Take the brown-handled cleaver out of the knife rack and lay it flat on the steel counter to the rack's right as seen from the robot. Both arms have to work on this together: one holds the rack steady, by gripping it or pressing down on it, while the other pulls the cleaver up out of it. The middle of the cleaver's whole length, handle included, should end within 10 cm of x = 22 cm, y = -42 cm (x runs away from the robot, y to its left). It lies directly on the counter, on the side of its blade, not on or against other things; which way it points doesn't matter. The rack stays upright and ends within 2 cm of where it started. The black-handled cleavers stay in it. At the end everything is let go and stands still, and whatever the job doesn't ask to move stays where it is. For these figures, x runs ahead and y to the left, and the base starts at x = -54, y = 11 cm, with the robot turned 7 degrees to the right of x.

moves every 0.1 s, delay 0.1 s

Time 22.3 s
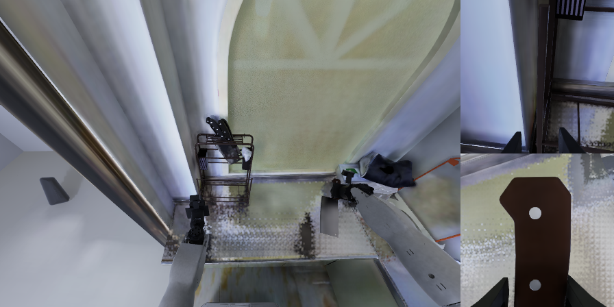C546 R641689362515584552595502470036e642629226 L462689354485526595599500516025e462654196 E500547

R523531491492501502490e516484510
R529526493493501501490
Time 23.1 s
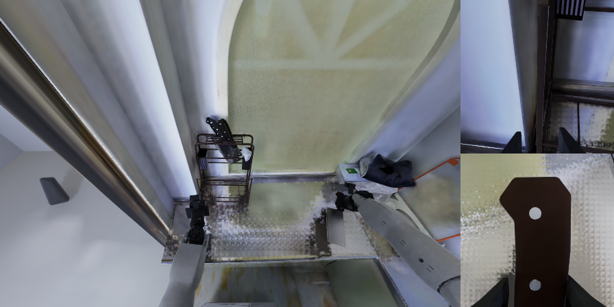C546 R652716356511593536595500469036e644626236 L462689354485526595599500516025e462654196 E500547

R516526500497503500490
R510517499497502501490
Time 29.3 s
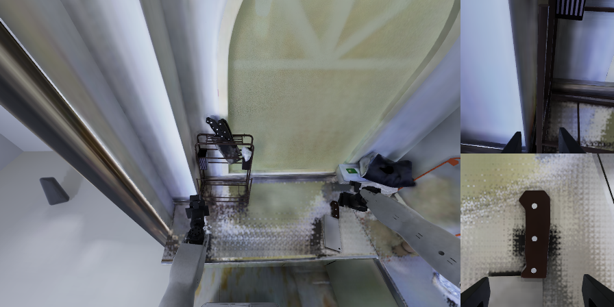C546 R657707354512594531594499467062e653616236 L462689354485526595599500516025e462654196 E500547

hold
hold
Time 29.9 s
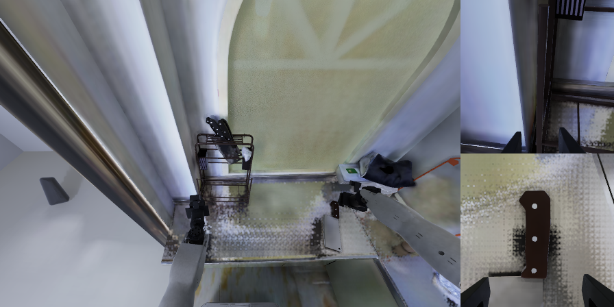C546 R657707354512594531594499467062e653616236 L462689354485526595599500516025e462654196 E500547

done
